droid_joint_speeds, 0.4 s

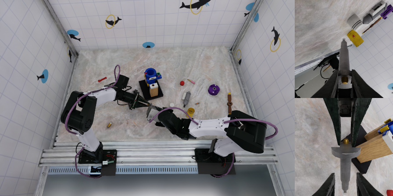R joints 67 82 29 19 29 -27, 225 -9 101, 75 46 -48, 66 -42 62, 26. L joints -23 100 54 -19 59 -74, 264 42 97, -13 -87 -47, 67 -43 61, 16. Camera -174 2 945, 49 4 -87, 0 -100 -4

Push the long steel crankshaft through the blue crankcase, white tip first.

[0.01, -0.02, -0.02, 0.03, 0.03, 0.03, 0.73, 0.01, -0.01, 0.00, 0.00, 0.01, 0.07, 0.94]
